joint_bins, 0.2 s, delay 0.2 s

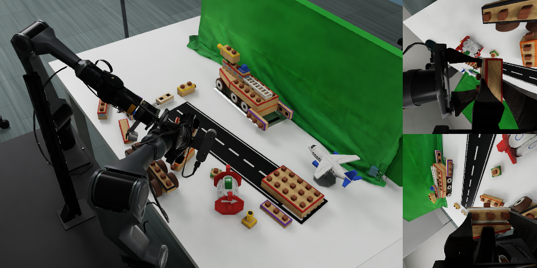R joints 40 72 -46 5 25 98, 258 -71 173, 51 48 -71, -68 -28 -68, 77. L joints -56 82 -46 74 5 60, 247 -29 172, 55 -64 -53, 31 75 -59, 31. Camera -192 -832 994, 41 62 -67, 84 -55 0

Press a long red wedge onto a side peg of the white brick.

129 128 127 130 129 128 90 129 129 128 138 127 118 0
